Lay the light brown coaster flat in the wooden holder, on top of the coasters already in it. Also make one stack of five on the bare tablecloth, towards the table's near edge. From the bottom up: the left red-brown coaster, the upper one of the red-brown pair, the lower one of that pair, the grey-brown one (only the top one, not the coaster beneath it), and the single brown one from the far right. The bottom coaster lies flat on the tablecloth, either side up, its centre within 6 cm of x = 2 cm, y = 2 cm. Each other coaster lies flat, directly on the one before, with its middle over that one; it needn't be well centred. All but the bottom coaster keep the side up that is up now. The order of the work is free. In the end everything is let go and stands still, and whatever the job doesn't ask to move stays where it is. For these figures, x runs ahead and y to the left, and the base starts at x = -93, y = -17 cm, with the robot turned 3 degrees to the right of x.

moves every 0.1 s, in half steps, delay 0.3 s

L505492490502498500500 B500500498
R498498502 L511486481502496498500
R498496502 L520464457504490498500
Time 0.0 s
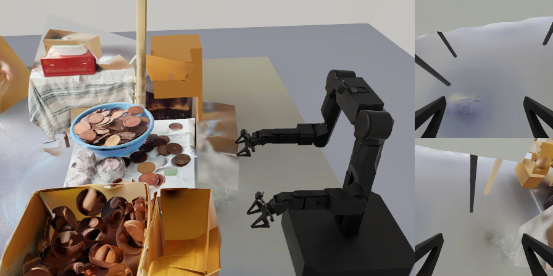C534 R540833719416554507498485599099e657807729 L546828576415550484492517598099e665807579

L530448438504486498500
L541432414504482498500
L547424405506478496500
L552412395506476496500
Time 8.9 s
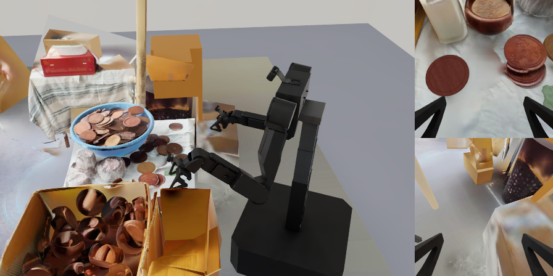C534 R508833789427555542541485590099e619807747 L456787596430571493490500600099e556795584

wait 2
L497500493
L492502486502500499500
L482504462
L473508444e495468457
L464510415501494497500e491458445
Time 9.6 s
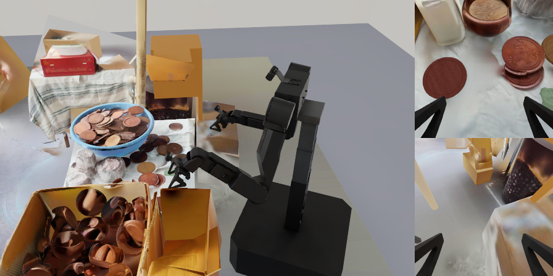C534 R508833789427555542541485590099e618807747 L456786596429570494491500600099e554794582

L461514404498496494500
L465536413501496493500
L468546420502494495500
L482554449502494495500
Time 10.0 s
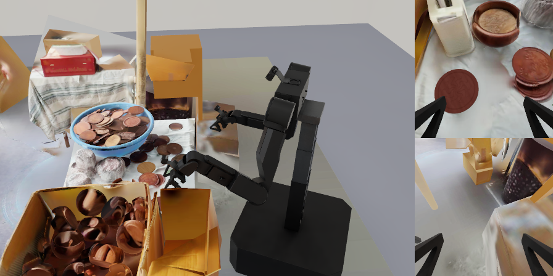C534 R508833789427555542541485590099e618807748 L449785585428569495493500600099e553789576

L492556469502494495500
L499544487
L505542491504498494500
L505532496
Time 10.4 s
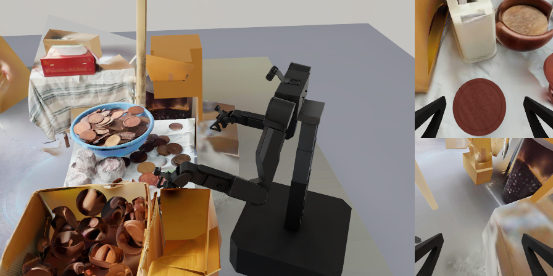C534 R508833789427555542541485590099e618807748 L444792576428569494492500600099e553786572

L504526499505498496500
L504520499
L504518499
L504518499
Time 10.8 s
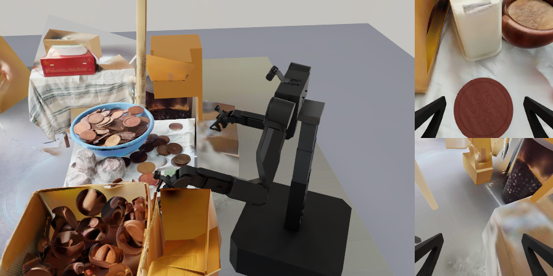C534 R508833789427555542541485590099e618807748 L444794575429570493492501600099e553786572

L504518499
L502516499
L501508497
hold
hold
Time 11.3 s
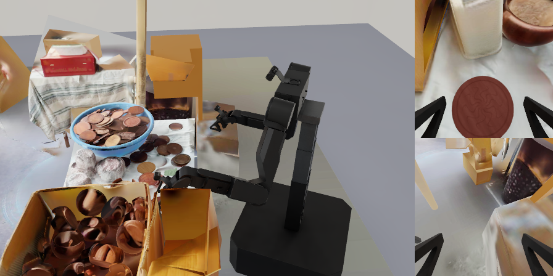C534 R508833789427555542541485590099e618807748 L445796575430571494491499600099e553786573

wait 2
L502508499498498501500
L504514499
L504524500
L502524499
L501518497
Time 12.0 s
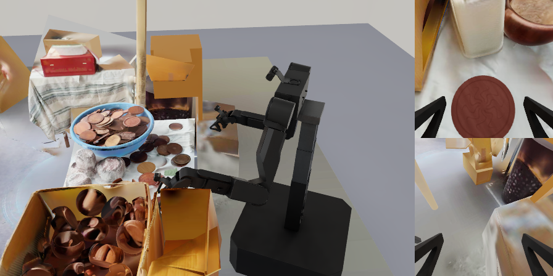C534 R508833789427555542541485590099e618807748 L445798575429570494491499600099e554787573

L502514499
L500508500
L500506500
L500506500
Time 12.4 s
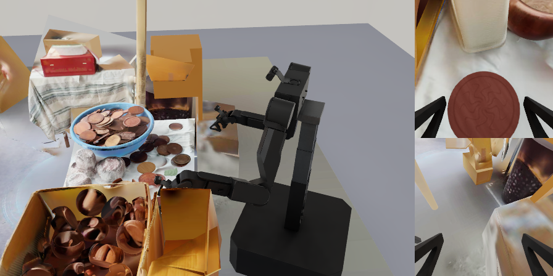C534 R508833789427555542541485590099e618807748 L445801574429570494490499599099e555788574

L501506502
L501506502
L501504502
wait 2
L500502500499500498480
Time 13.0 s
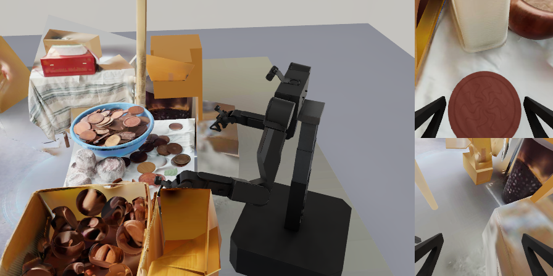C534 R508833789427555542541485590099e618807748 L445801574429570493490499599099e555788574

L500502500499500498480
L499488503502500499489
L499476503500500500492
L512444514500502500492
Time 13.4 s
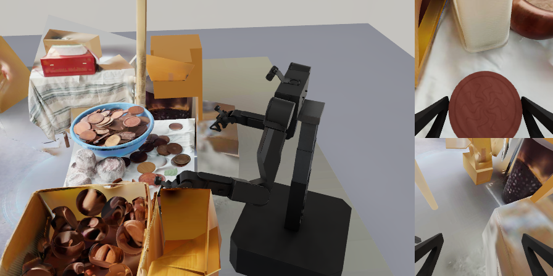C534 R508833789427555542541485590099e618807748 L445801574429570492489500599089e555788574

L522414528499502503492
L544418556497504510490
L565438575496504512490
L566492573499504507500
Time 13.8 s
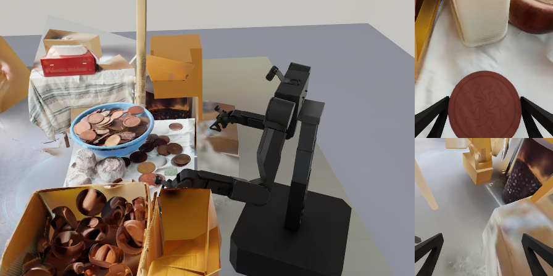C534 R508833789427555542541485590099e618807748 L448798576434575494489499599089e556789575

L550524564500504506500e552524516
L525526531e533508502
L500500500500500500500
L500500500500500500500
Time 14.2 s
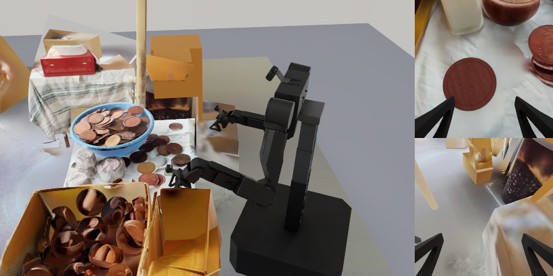C534 R508833789427555542541485590099e618807748 L459796586431572492488499599077e562792577

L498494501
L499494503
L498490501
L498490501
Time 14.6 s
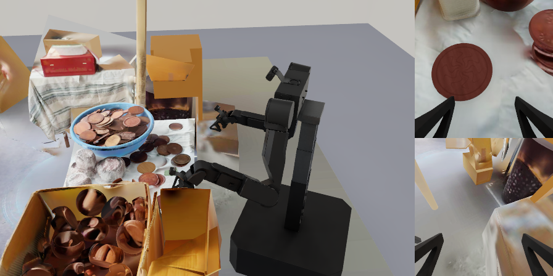C534 R508833789427555542541485590099e618807748 L461799588432573492488499599077e565793577

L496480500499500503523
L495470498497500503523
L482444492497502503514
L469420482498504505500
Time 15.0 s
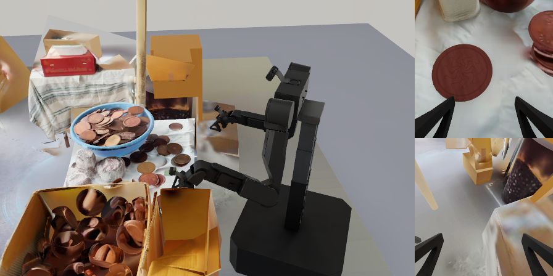C534 R508833789427555542541485590099e618807748 L461799588432573493488499599085e564792577

L440420464496510512500e450448451
L427450447496512512500e456444451
L450506445497504503500
L469532465
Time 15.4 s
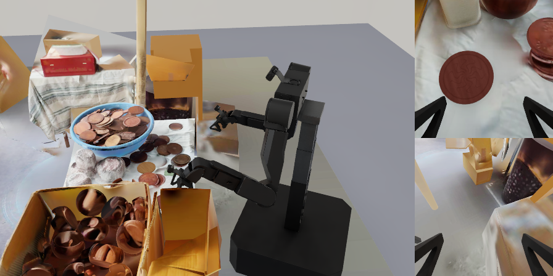C534 R508833789427555542541485590099e618807748 L456790586430571496493498600098e561789574

L489532489
L496524500
L497508503
L497500503
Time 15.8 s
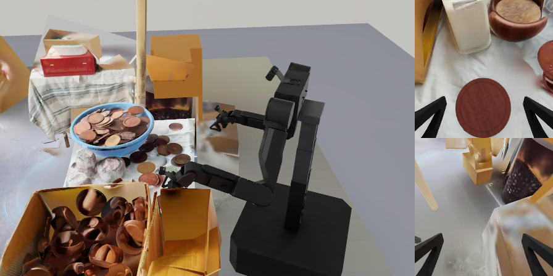C534 R508833789427555542541485590099e618807748 L449794578429570495494500600098e557784569

L497496503
L498496505
L498496505
L498496505
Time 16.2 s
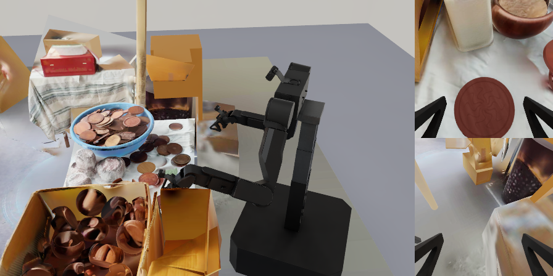C534 R508833789427555542541485590099e618807748 L449795578429570496494500600098e557785570

L497496503
L499496503
hold
L503506501
L504514500499502498500
L504524500
L506534498
L507536497
L507528497
L505516496
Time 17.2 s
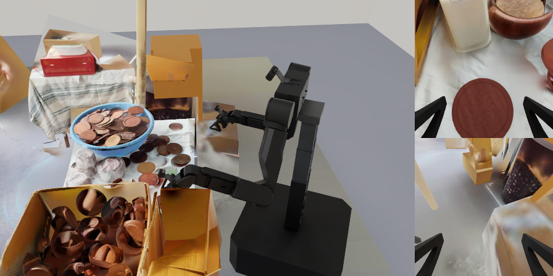C534 R508833789427555542541485590099e618807748 L449796579428569496495500600098e558785570

L503510497
L505510496
L505510496
L505510496
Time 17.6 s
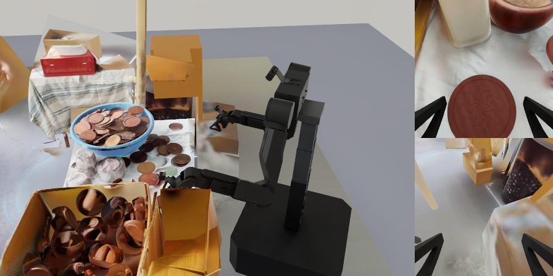C534 R508833789427555542541485590099e618807748 L449799579429570497495500600098e558786570

L503508497
hold
hold
hold
L500502500
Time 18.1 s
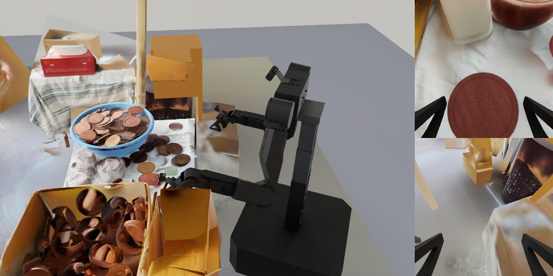C534 R508833789427555542541485590099e618807748 L449800578429571497495500600098e559786570

L500504500
L500504500
hold
hold
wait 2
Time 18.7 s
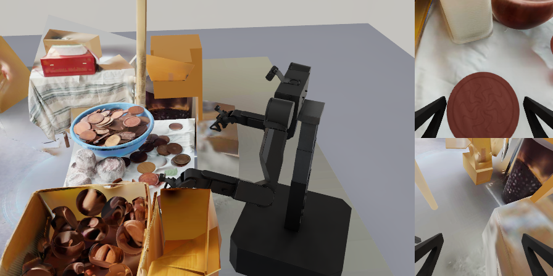C534 R508833789427555542541485590099e618807748 L449801578429571497495499600098e559786570

L500500500500498500481
L500500500500498500481
L500490504501500502489
L500478504501500502493
L507448512501500502493
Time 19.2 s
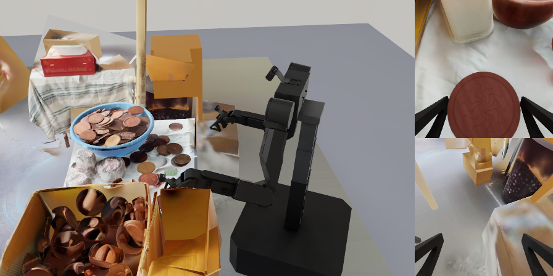C534 R508833789427555542541485590099e618807748 L449801578429571496494500600087e559786571

L512422519499500503493
L527424541499502509490
L543440558498502512490
L541484553499502509490
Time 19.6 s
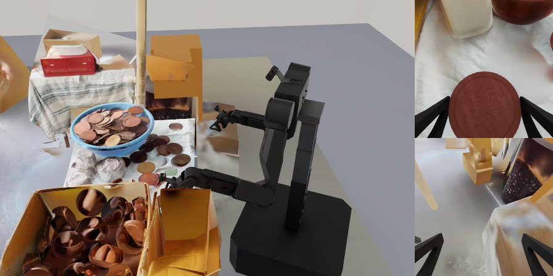C534 R508833789427555542541485590099e618807748 L452799580433574496494499600087e560787571

L531528544500504506490
L514534518
L506528510e513504501
L499512503e505498496
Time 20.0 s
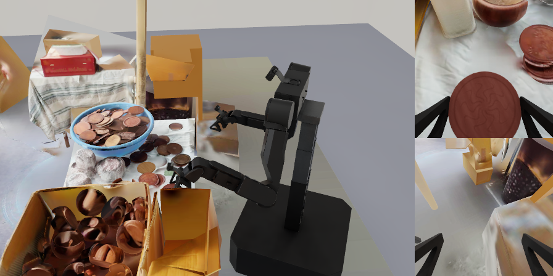C534 R508833789427555542541485590099e618807748 L459796588429571495494500600087e563789573

L501510497
L500504496
L499500496
L499496496
